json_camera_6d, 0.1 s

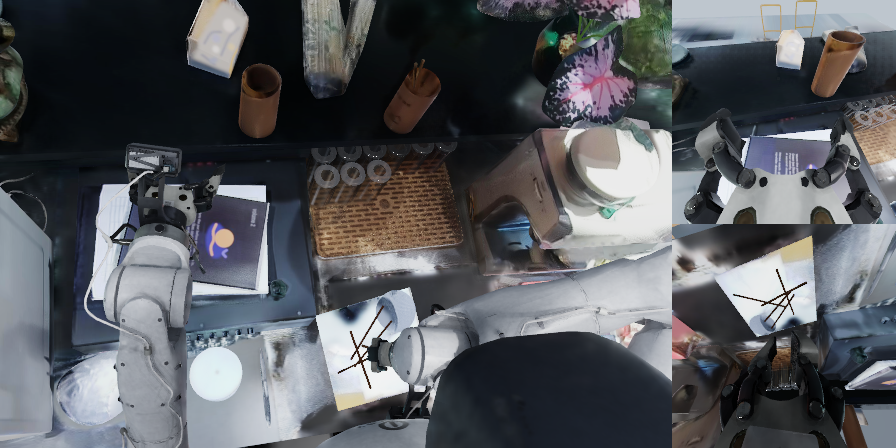R 86 235 921, -20 25 95, -98 -9 -18, 19. L -251 -100 832, -2 -80 60, 98 9 15, 120. Camera 1072, 20 -35 -92
{"right": {"position": [0.086, 0.235, 0.921], "rotation": [-0.040, 0.963, -0.266, -0.979, -0.091, -0.185], "gripper": 0.019}, "left": {"position": [-0.251, -0.100, 0.832], "rotation": [0.175, -0.592, -0.787, 0.984, 0.086, 0.155], "gripper": 0.120}}

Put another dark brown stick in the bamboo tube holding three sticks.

{"right": {"position": [0.088, 0.274, 0.944], "rotation": [0.180, 0.958, -0.223, -0.960, 0.122, -0.251], "gripper": 0.020}, "left": {"position": [-0.251, -0.100, 0.832], "rotation": [0.175, -0.592, -0.787, 0.984, 0.086, 0.155], "gripper": 0.120}}
